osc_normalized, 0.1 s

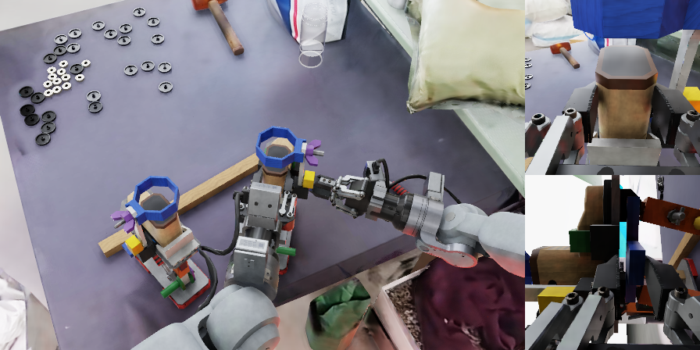R 565 -247 178, 70 72 1, 1 1 -100, 22. L 563 -181 258, 81 -56 -18, -57 -82 0, 42. Camera 107 52 1030, 50 -23 -84, -42 -91 0

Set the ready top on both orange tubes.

[-0.086, -0.022, 0.013, -0.054, 0.008, 0.011, 0.25, 0.000, 0.000, 0.000, 0.000, 0.000, 0.000, 0.42]
